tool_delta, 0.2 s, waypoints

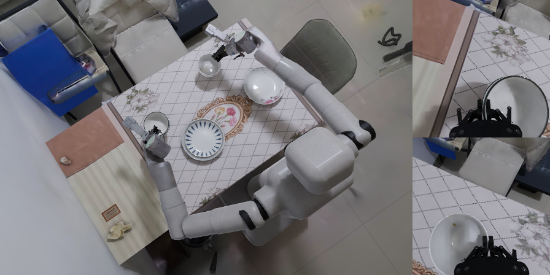R 47 1394 709, -50 84 20, 47 8 88, 4. L -258 1388 312, -31 86 41, 59 -16 79, 8. Camera 1497, 0 98 21, 100 0 0

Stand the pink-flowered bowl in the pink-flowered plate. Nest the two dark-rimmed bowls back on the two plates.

R507500490500501500496 L508502489500501500492
